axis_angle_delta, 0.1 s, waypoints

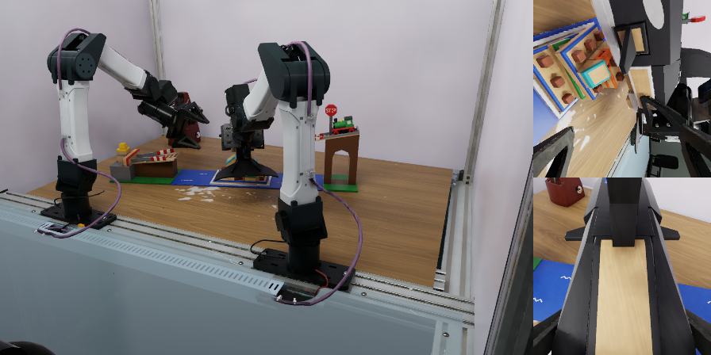R 342 7 138, 76 43 -48, 50 -87 1, 63. L 339 143 147, 12 -91 -40, -6 -41 91, 85. Camera -722 -550 503, 85 38 -37, 41 -91 0

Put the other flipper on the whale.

right position: 0.1 0.2 -0.7; rotation: 0.33 -0.19 -0.93 1.4; gripper: 5.1
left position: 0.0 0.0 0.0; rotation: 0.72 -0.64 -0.27 0.3; gripper: 8.6
